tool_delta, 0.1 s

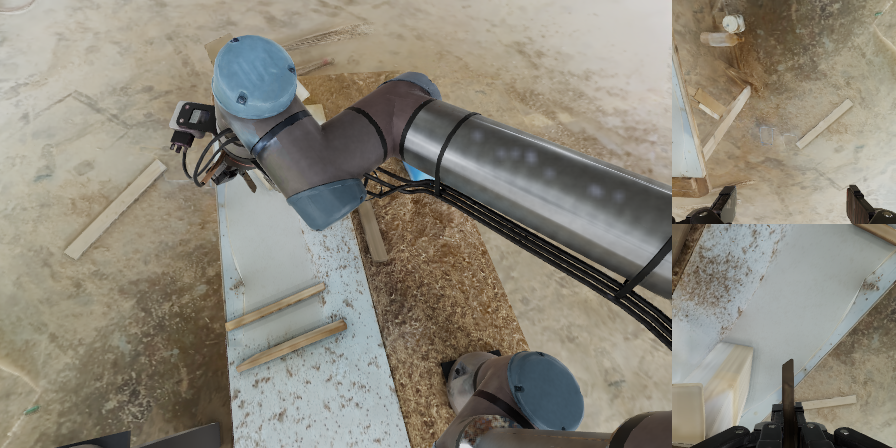R -121 517 362, -22 92 32, -69 9 -72, 11. L -500 340 205, -9 88 47, -98 1 -21, 87. Camera 773, 8 89 44, 100 -9 0

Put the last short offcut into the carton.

R466476463500468511489 L500500500500500500501
